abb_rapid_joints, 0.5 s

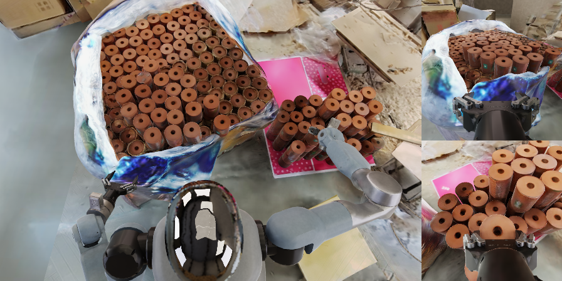R joints -8 19 -56 69 115 -18 24, 507 -625 381, 44 -25 -87, -50 -87 -1, 79. L joints 107 -79 -73 -135 -16 34 42, 301 335 570, 79 -22 -58, -25 -97 2, 104. Camera 13 -11 1653, 36 -2 -93, -6 -100 0
T_ROB_R: MoveAbsJ [-8.0,19.4,-56.0,69.2,115.0,-18.2,23.9], vmax, fine, tool0;
T_ROB_R: g_MoveTo 78.8;
T_ROB_L: MoveAbsJ [107.2,-79.1,-72.8,-134.7,-16.4,34.3,42.1], vmax, fine, tool0;
T_ROB_L: g_MoveTo 103.6;

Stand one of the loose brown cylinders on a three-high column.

T_ROB_R: MoveAbsJ [-8.4,20.1,-56.1,68.0,114.6,-18.1,23.4], vmax, fine, tool0;
T_ROB_R: g_MoveTo 37.9;
